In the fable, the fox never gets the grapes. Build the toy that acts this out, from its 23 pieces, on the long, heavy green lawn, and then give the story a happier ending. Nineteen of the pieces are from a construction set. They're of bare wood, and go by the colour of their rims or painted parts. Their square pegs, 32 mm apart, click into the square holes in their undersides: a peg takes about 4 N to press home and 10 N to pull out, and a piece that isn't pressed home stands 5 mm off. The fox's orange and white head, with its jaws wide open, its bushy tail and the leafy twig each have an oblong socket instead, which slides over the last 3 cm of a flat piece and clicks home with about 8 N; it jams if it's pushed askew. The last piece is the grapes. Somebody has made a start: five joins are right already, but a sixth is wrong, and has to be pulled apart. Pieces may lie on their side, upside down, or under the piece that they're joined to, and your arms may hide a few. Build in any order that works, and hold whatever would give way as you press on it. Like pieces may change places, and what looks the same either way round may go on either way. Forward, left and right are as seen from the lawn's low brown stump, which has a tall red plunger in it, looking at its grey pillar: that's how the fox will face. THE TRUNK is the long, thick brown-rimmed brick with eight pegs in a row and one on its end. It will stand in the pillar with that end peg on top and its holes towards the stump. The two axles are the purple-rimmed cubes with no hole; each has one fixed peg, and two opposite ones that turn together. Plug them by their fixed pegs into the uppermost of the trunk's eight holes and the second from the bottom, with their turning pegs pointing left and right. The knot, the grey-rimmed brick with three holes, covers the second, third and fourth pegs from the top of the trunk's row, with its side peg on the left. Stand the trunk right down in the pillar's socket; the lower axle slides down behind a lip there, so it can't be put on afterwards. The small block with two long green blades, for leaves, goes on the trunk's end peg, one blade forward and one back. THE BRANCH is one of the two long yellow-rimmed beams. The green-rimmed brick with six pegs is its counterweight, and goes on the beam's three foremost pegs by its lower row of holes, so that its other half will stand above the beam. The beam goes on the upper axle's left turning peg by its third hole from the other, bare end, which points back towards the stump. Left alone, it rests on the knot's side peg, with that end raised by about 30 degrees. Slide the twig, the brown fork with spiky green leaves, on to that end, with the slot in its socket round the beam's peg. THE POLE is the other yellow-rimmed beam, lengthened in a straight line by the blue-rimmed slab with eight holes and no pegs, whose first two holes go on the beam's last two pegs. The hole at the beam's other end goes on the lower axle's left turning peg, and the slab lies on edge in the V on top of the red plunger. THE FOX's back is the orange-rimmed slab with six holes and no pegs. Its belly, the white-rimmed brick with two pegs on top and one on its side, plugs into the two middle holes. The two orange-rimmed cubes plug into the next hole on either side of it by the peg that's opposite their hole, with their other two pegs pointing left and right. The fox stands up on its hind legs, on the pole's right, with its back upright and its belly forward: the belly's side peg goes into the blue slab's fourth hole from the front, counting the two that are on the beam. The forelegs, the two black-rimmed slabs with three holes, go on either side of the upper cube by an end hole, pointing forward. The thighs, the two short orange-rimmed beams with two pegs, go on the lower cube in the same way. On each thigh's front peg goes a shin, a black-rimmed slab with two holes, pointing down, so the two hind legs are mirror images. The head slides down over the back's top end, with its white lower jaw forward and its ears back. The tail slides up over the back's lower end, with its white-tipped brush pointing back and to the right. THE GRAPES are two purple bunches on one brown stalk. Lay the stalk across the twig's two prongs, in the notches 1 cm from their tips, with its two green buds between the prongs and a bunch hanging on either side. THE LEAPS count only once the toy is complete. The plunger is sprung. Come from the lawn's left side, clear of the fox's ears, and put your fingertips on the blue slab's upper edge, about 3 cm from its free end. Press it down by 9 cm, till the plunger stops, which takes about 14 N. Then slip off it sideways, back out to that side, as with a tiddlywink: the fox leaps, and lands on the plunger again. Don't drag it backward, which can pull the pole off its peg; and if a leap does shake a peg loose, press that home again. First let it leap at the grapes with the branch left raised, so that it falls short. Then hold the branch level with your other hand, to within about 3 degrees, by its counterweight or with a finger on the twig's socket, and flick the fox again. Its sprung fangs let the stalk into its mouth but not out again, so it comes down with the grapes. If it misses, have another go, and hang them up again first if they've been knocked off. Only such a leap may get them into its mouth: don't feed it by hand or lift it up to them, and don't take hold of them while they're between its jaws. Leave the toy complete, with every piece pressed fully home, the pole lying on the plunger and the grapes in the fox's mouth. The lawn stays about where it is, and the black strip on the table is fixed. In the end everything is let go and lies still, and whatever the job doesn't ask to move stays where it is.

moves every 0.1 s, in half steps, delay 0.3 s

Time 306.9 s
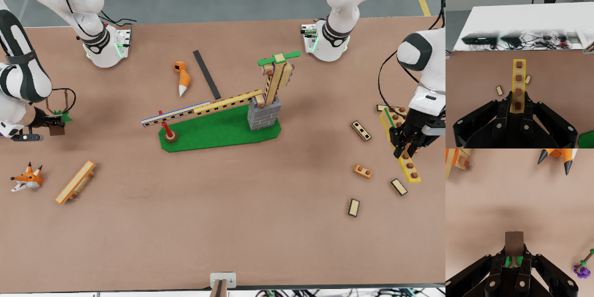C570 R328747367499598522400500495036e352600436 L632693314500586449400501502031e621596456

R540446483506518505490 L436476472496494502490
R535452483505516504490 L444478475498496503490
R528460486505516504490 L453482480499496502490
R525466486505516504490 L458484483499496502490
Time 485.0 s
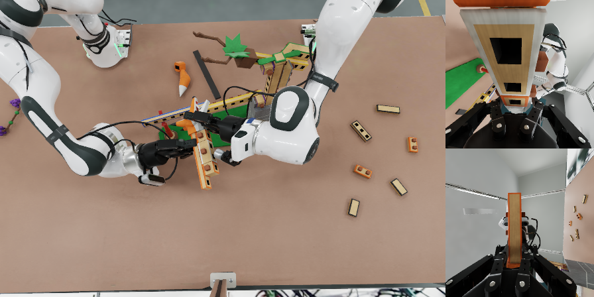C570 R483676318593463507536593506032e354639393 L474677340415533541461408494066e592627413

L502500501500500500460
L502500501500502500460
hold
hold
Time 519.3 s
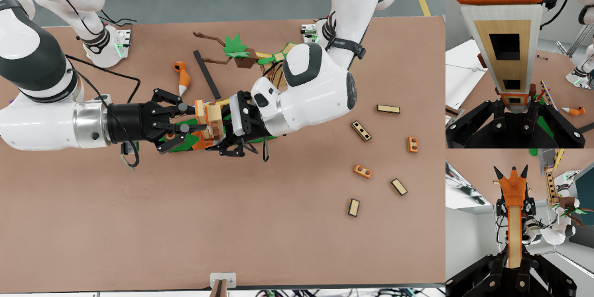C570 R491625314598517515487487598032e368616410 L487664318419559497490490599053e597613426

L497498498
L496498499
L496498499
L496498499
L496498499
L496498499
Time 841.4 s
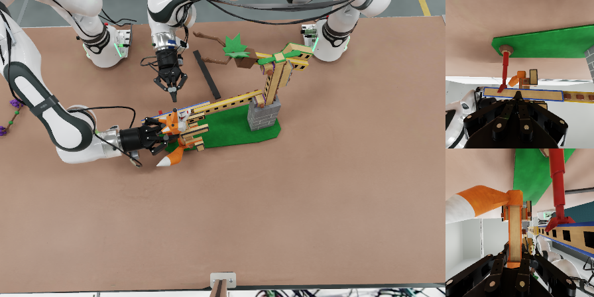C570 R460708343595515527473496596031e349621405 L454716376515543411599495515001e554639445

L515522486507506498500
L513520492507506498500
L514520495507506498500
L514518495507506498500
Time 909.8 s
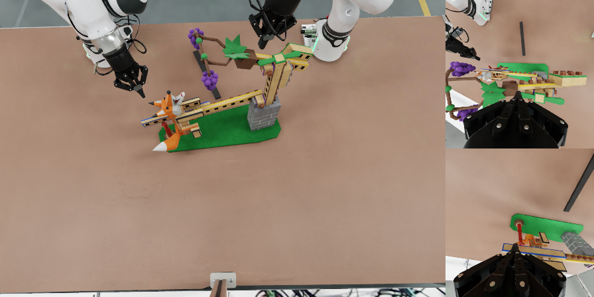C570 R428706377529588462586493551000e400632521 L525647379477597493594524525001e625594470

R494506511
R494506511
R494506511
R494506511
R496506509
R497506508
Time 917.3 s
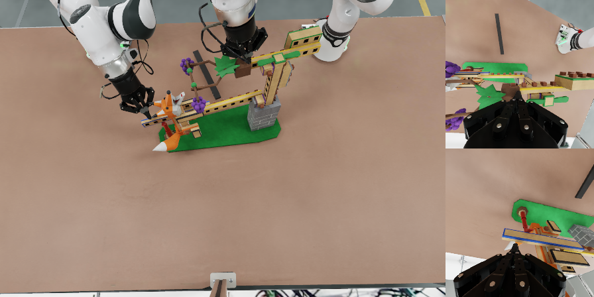C570 R434709357529588462585494552000e411621497 L518659377523597506594477526001e593603447

R490564500513500492500
R491584506516500489500
R490604513521498488500
R491614518522498487500
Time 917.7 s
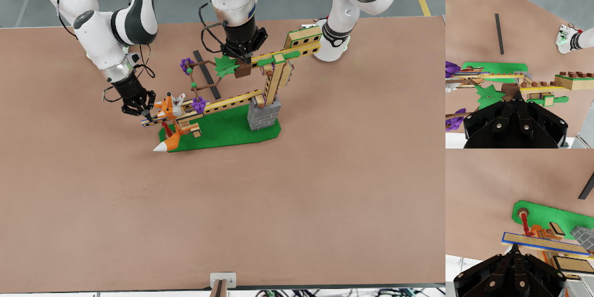C570 R434713357530588462585493552000e413622495 L518659377523597506594477526001e593603447

R492616521524498488500
R490612523523498490500
R489606524522498491500
R488598526520498493500
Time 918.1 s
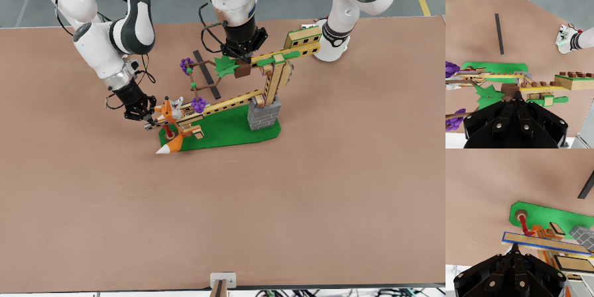C570 R435721356536587466585486551000e414620489 L518659377523597506594477526001e593603447

R485590526518498496500
R484574525516498499500
R481562526513498502500
R479554524512498504500
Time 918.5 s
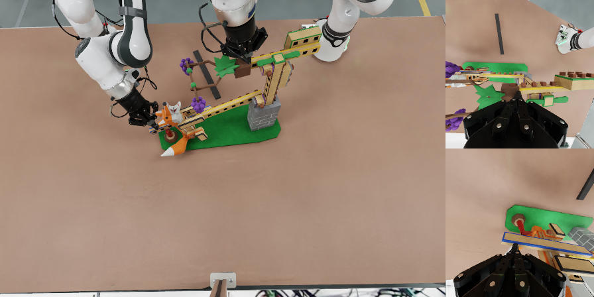C570 R436730357541586470583478551000e414617481 L518659377523597506594477526001e593603447

R479550524511498506500
R471556553511498506500
R465562581509498504500
R458568603509498504500
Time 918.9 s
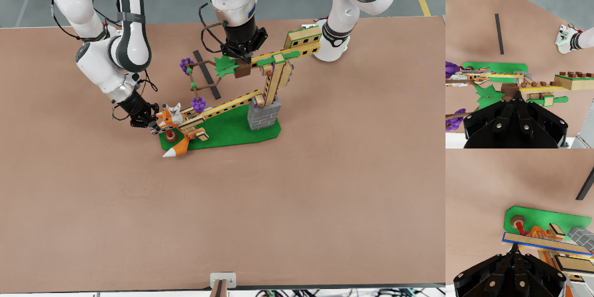C570 R436733357543585471583475550000e414617478 L518659377523597506594477526001e593603447

R450570630512496507500
R456570627517494508500
R455572644520494507500
R500500500500500500500
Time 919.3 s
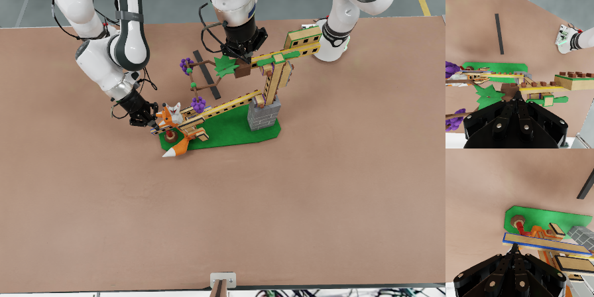C570 R436733357544584468583475550000e414616479 L518659377523597506594477526001e593603447

R500500500500500500500
R511478468
R508486476
R504492485
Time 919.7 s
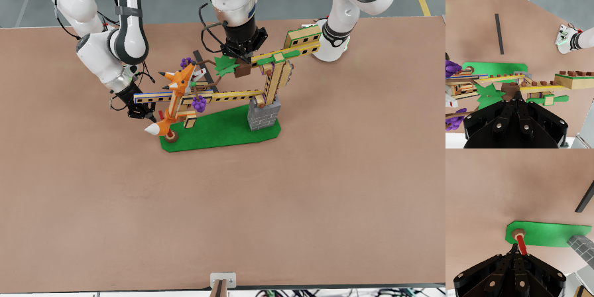C570 R431737367542585469584477550000e411616485 L518659377523597506594477526001e593603447

R502494487
R504494488
R504494488
R504494488
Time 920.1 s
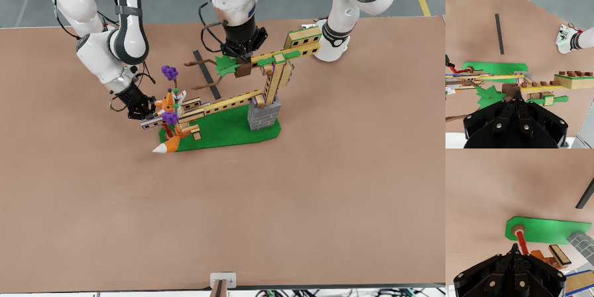C570 R432735365542585468584477550000e411616485 L518659377522597506594477526001e593603447

R504494488
R502494487
R501496488
R500498493
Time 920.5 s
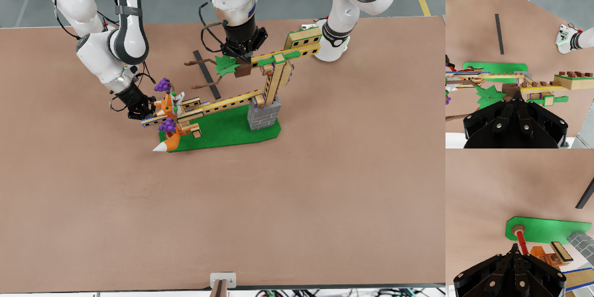C570 R432735365542585468584477550000e411616485 L518659377522597506594477526001e593603447

hold
hold
hold
hold
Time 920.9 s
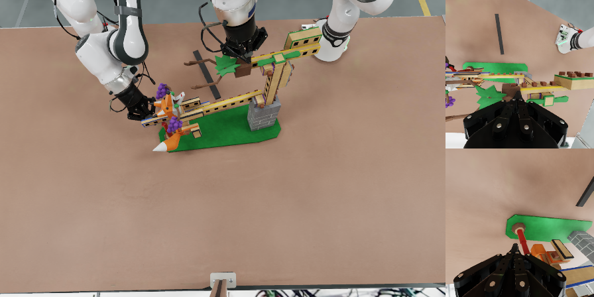C570 R432734364543584467584477549000e411616484 L518659377522597506594477526001e593603447

hold
hold
hold
hold
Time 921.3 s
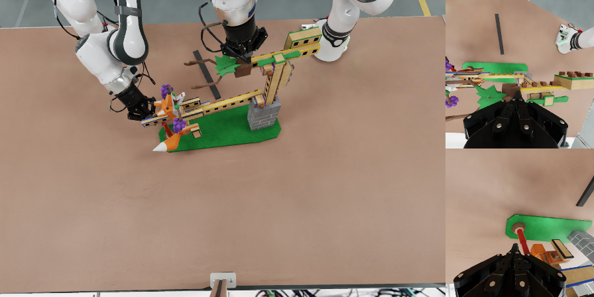C570 R432734364543584467584477549000e411616484 L518659377522597506594477526001e593603447

hold
hold
hold
hold
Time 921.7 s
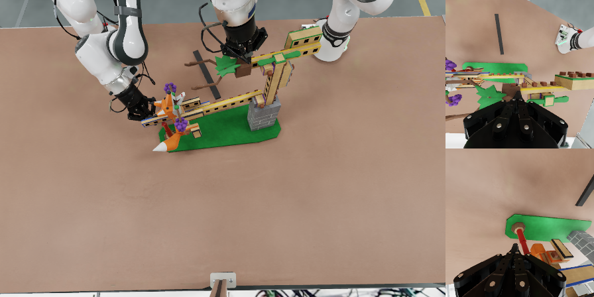C570 R432734364543584468584476549000e411616484 L518659377523597506594476526001e593603447

hold
hold
hold
hold
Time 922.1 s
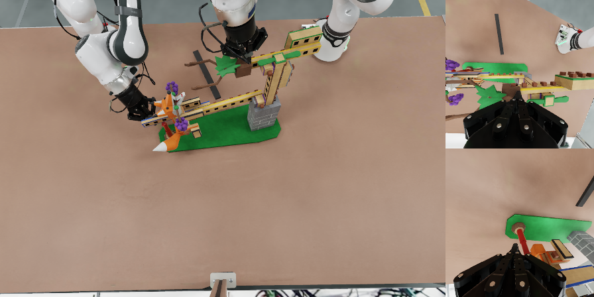C570 R432734364543584468584477550000e412616485 L518659377523597506594476526001e593603447

hold
hold
hold
hold
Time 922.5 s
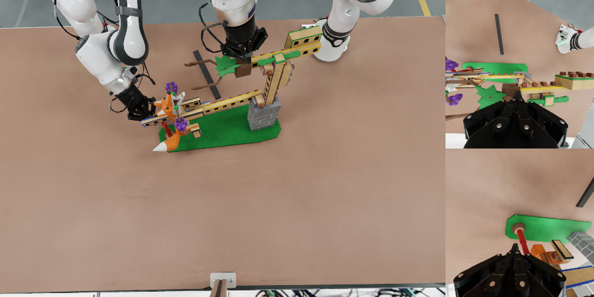C570 R432734364543584468583477550000e412616485 L518659377523597506594476526001e593603447

R496500509 L500498500499500504500
R491500518 L500496500498500509500
R486498532 L502494501496500515500
R478498546 L506490502494500518500
R473494562 L511484506493500522500
R471494573 L514482505491502526500
R461478566500500500540 L515482506490502527500
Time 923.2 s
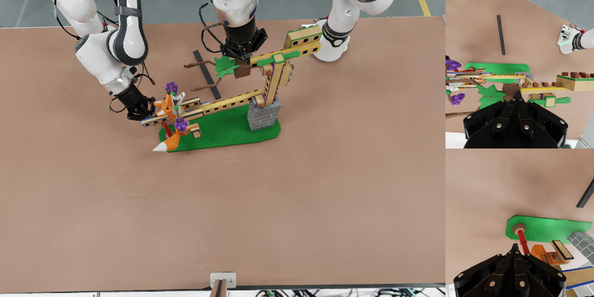C570 R431735365543585468584477550000e411616485 L517659377519598506594480526001e595603447

R452462554498502499540 L517484508490500527500
R446448542500502500540 L518486509491500526500
R446446539501502498540 L517488508491500526500
R450452537501502498540 L517488508491502526500
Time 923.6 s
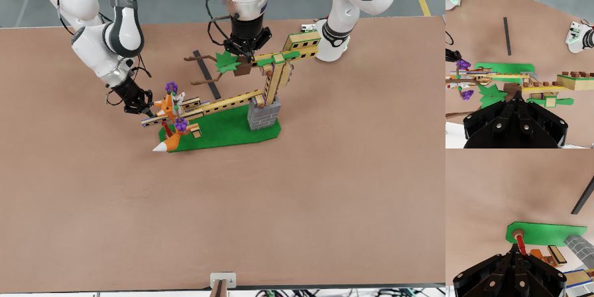C570 R428733372543585468583477551008e406615492 L518657377508600503596492526001e602599452

R455460537500502500529 L517490508491502526500
R462472534500502500517 L517490508491500526500
R467478531 L517490508491500526500
R475490526 L517490508492500524500
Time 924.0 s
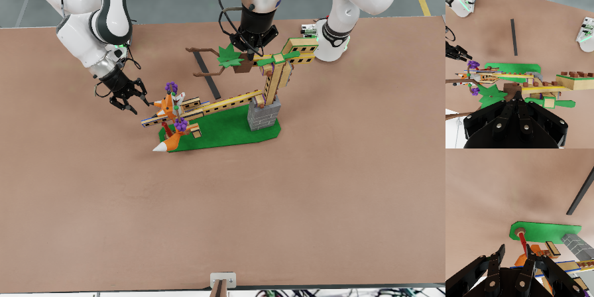C570 R421725375543584468583477551059e401615501 L519656377495600499596505526001e610596458

R483498522 L517490508492502521500
R487504520 L514492508492502517500
R490506520 L512494507494502515500
R490506520 L511488508494500511500
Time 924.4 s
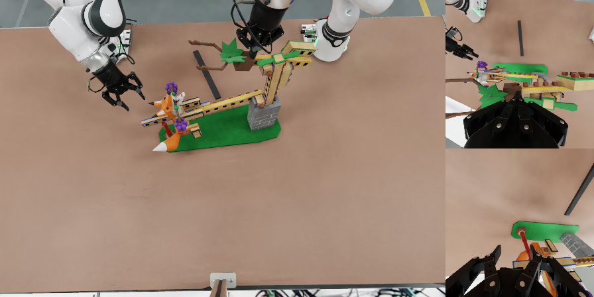C570 R418720376543584467583477551070e399617507 L520654377482598496595518526001e618595464

R490506520 L512482507495500506500
R491506518e477494510 L514472508
R491506518e477492510 L515460506
R491508518 L520450507
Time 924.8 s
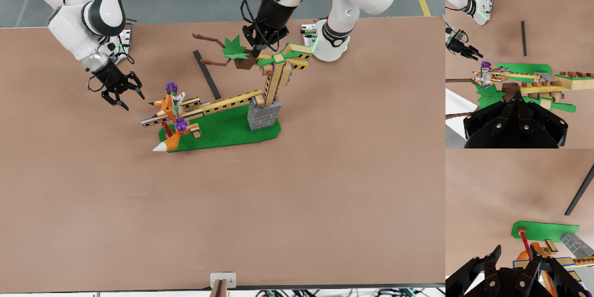C570 R417720377543584467583478551070e399618507 L522654378476597494593525526001e623594468

R491508518 L526444509
R491510518 L530438513500502500540
R491510518 L532434511500502500540
R491510518 L524440508498502499540
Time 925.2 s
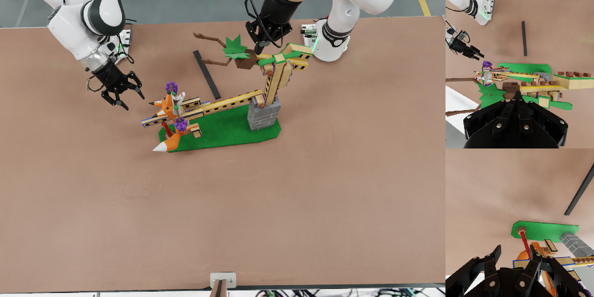C570 R417720377543584467583477551070e398618507 L523651379475597493593526526001e625594469

R491510518 L520446507498502499540
R490508517 L515452506498502499540
R491508516 L515456504498502499531
R493504510 L515458504498502499519
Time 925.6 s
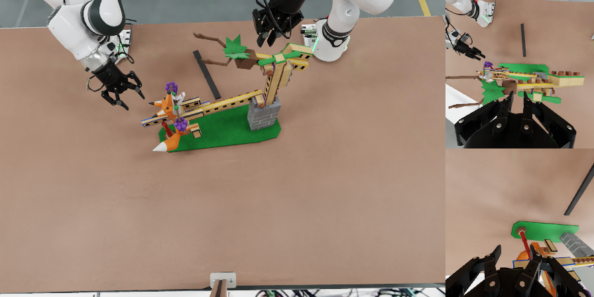C570 R417720377543584467583477551070e398618508 L527645380474596493593526526033e627594471

R495504504 L515458504498502499507
R494502501 L515460504
R496502499 L515460504
R496502499 L515462504
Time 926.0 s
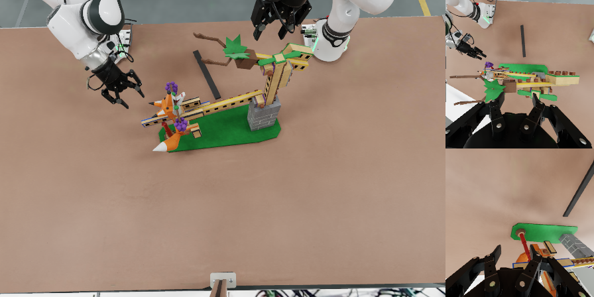C570 R417721379544584468583476551070e397617509 L529642381474596494593527526070e628594472

R496502499 L510466503
R496502499 L509472502
R496502499 L506476502
R496502502 L506478502
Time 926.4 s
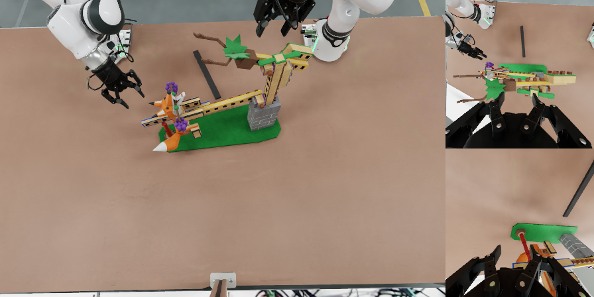C570 R417721379544584468583476551070e397617509 L530639381474596494593527526070e628594472

R498502503 L506478502
L506478502
L504480501
L503484500
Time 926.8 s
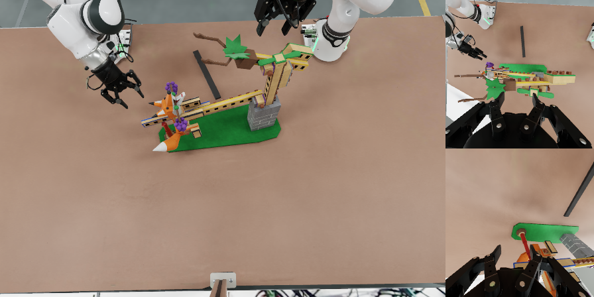C570 R416721379543584468583477550070e396617509 L530639381474596494593527526070e628594472

L502492501
hold
hold
hold
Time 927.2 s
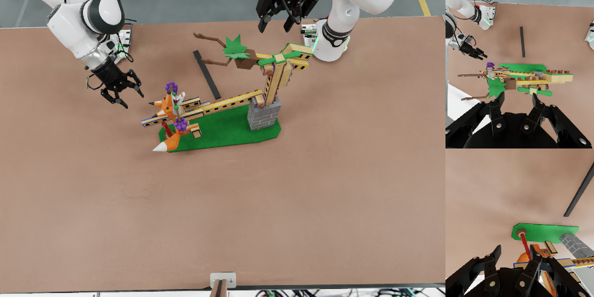C570 R416721379543584468583477550070e396617509 L531636381474596493593527525070e628594472

hold
hold
hold
hold
hold
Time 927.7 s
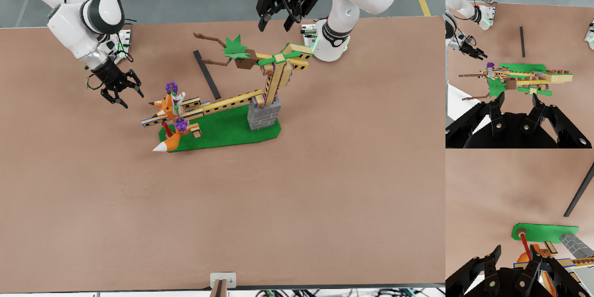C570 R416721379543584468583477550070e396617509 L531635381474596493593527525070e628594472

hold
hold
hold
hold
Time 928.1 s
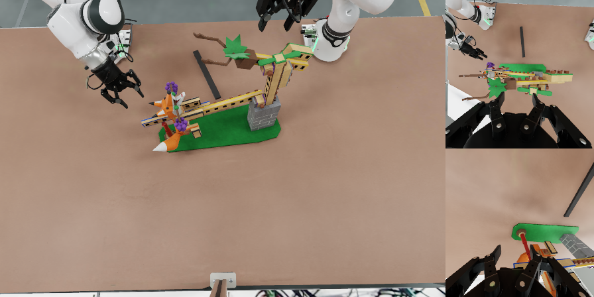C570 R416721379543584468583477550070e396617509 L531635381474596493593527525070e628594472

hold
hold
hold
hold
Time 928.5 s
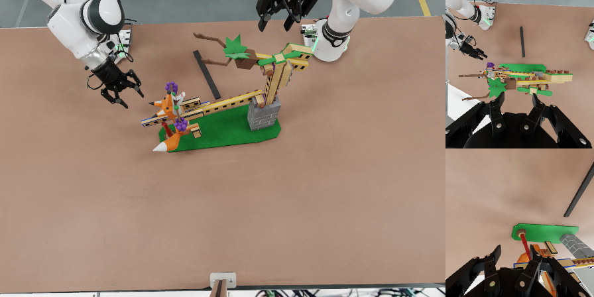C570 R416721379543584468583477550070e396617509 L531635381474596493593526525070e628594472

hold
hold
hold
hold
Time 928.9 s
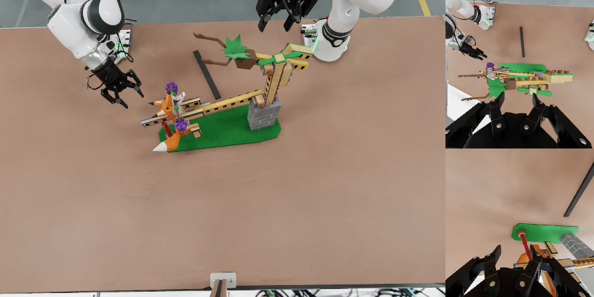C570 R416721379543584468583476550070e396617509 L531636382475596493593526525070e628594472

done
